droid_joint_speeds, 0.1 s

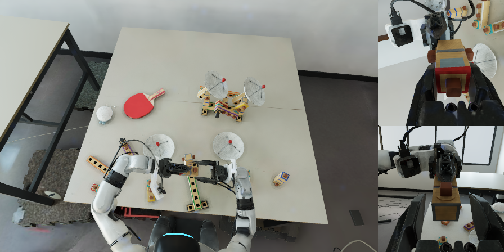R joints -43 -31 5 14 52 17 77, 296 -39 279, -5 95 30, 100 4 2, 50. L joints -93 59 -76 26 -12 -65 -28, 294 3 278, 5 -94 -35, 3 35 -94, 31. Camera 65 -12 1050, 47 2 -88, 6 -100 1

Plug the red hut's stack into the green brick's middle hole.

[-0.03, -0.01, 0.03, -0.03, 0.00, 0.01, -0.02, 0.38, 0.03, 0.02, 0.05, -0.04, 0.05, 0.03, 0.10, 1.00]
